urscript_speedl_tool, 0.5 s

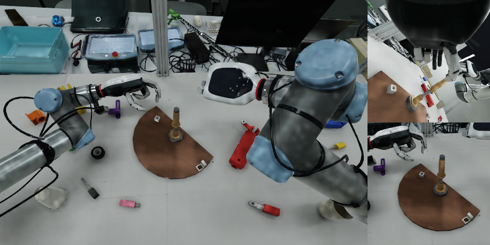R 142 525 418, 8 97 21, -89 -2 45, 76, tips -28 93 199, -27 182 198, -52 159 185, -19 106 114, -62 116 85. L -94 640 464, 69 -24 -69, -67 15 -73, 61, tips -66 -92 182, -64 -172 185, -84 -159 173, -37 -102 119, -79 -117 77. Camera 844, 4 86 50, 100 -5 0

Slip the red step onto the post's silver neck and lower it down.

speedl(in_tool([0.039, -0.256, 0.338, 0.06, -0.32, 0.14]), a=5) # right
rq_move(50) # right
set_thumb([0.000, 0.000, 0.000]) # right
set_index([0.000, 0.000, 0.000]) # right
set_middle([0.000, 0.000, 0.000]) # right
set_ring([0.000, 0.000, 0.000]) # right
set_little([0.000, 0.000, 0.000]) # right
speedl(in_tool([0.000, 0.000, 0.000, 0.00, 0.00, 0.00]), a=5) # left
rq_move(110) # left
set_thumb([0.000, 0.000, 0.000]) # left
set_index([0.000, 0.000, 0.000]) # left
set_middle([0.000, 0.000, 0.000]) # left
set_ring([0.000, 0.000, 0.000]) # left
set_little([0.000, 0.000, 0.000]) # left
